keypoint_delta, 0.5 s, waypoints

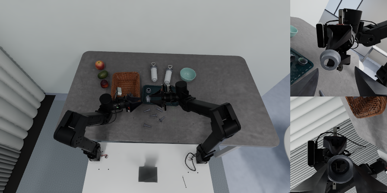R 40 765 471, -98 17 4, 14 87 -48, 31. L -25 754 450, 98 1 22, 19 -51 -84, 47. Camera 953, 1 84 54, 100 -1 0

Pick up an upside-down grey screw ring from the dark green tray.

R500495498503521483494466512 L500500499501498498499503506
